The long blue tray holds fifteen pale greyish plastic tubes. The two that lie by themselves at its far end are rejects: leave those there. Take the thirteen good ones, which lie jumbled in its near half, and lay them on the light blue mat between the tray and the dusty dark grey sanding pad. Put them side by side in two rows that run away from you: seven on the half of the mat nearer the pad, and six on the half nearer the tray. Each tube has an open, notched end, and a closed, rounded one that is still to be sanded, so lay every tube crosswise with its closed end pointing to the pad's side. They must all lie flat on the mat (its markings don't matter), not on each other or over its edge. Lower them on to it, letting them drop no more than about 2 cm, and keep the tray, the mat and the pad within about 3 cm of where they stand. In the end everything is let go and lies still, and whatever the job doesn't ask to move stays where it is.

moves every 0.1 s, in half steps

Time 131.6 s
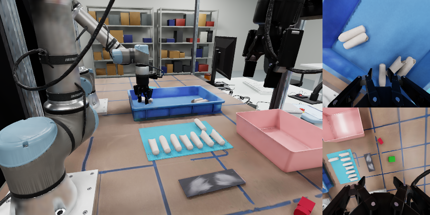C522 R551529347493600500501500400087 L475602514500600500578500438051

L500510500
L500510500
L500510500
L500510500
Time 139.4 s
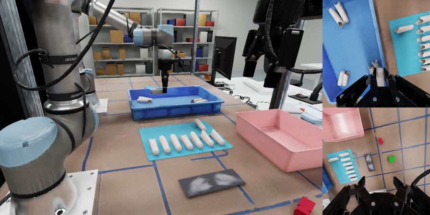C522 R551529347493600500501500400087 L508578492500600500496500400025

L628538386500612500490
L624548376500614498490
L618554370500614498490
L610562366500612498490
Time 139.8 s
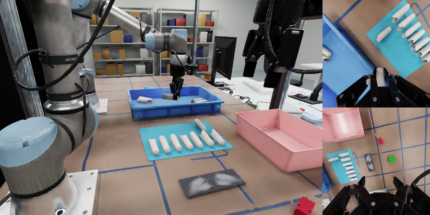C522 R551529347493600500501500400087 L523583478500600500451500413025

L602566364500608500490
L590568366500602500490
L580570369500596500490
L568568377500588500490
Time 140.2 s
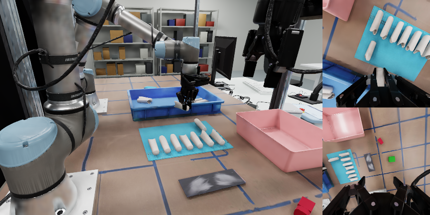C522 R551529347493600500501500400087 L535591463500600500419500442025

L556564389500578500490
L546556403500566500490
L533546421500554498490
L525534442500538498490
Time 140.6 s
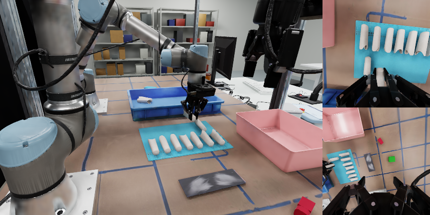C522 R551529347493600500501500400087 L540598451500600500405500467025

L515522462500524498490
L508512478500514500490
L504506488500508500490
L502502494
